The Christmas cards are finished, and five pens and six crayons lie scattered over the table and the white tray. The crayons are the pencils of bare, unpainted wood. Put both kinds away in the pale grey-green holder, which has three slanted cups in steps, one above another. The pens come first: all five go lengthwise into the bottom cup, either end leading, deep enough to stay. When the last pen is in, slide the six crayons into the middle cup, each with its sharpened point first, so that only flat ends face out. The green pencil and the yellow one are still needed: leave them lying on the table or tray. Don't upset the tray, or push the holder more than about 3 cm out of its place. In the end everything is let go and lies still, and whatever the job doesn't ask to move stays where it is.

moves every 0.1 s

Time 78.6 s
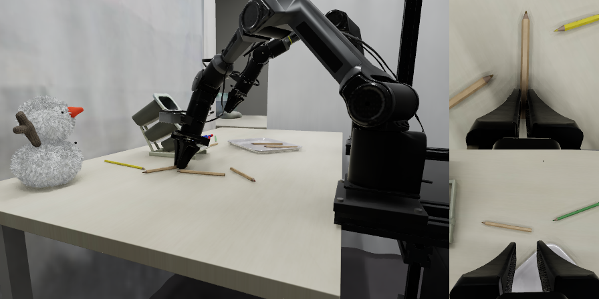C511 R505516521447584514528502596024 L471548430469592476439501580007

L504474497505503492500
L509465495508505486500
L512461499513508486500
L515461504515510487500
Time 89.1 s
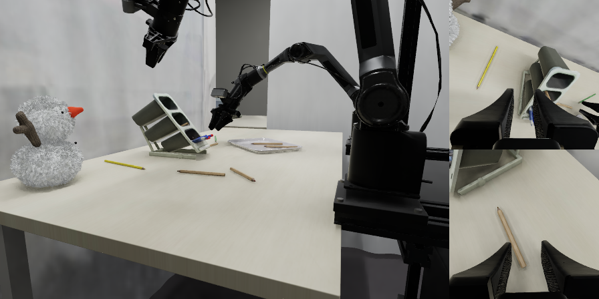C511 R492533525446573459437497578034 L456481432455573551522454586024

R503509494497495500500 L500496500
R503507493497497499500 L500497500
R504506493497497499500 L500497500
R504506494497498498500 L500497500
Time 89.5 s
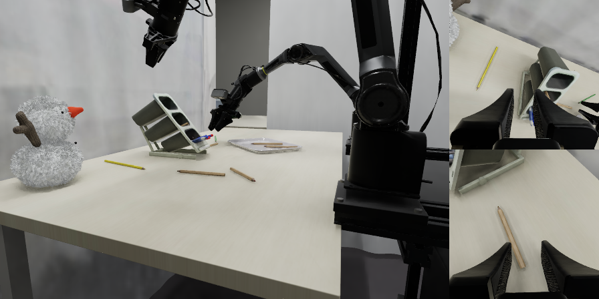C511 R492534525446573458436496576034 L456481432455573551523454586024

R504506494497498498500 L500497500
R504506494497498498500 L500497500
R504506494497498498500 L500498500
R504507494497498498500
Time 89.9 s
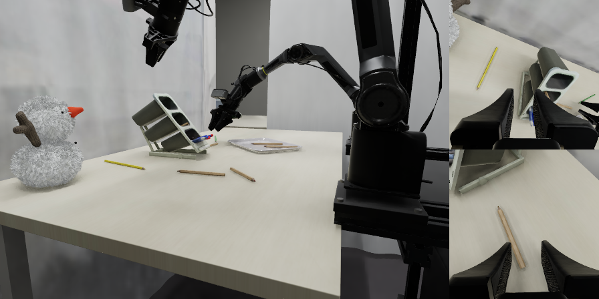C511 R492534525446573458436496576034 L456481432454573552523454586024

R504506494497498498500
R504506494497498498500
R504506494497498498500 L500498500
R504506494497498498500
R504507494497498498500
